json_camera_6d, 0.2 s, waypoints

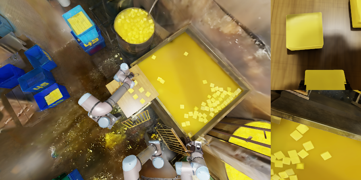R 499 442 947, 28 -26 93, -81 -58 8, 88. L -77 -137 1364, 11 32 94, -77 63 -12, 48. Camera 2077, 0 -16 -99
{"right": {"position": [0.499, 0.442, 0.947], "rotation": [-0.517, 0.772, 0.369, -0.809, -0.581, 0.084], "gripper": 0.088}, "left": {"position": [-0.077, -0.137, 1.364], "rotation": [0.629, 0.711, -0.314, -0.769, 0.628, -0.118], "gripper": 0.048}}

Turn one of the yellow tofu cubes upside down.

{"right": {"position": [0.499, 0.442, 0.947], "rotation": [-0.517, 0.772, 0.369, -0.809, -0.581, 0.084], "gripper": 0.088}, "left": {"position": [-0.077, -0.139, 1.367], "rotation": [0.573, 0.612, -0.546, -0.771, 0.628, -0.105], "gripper": 0.048}}
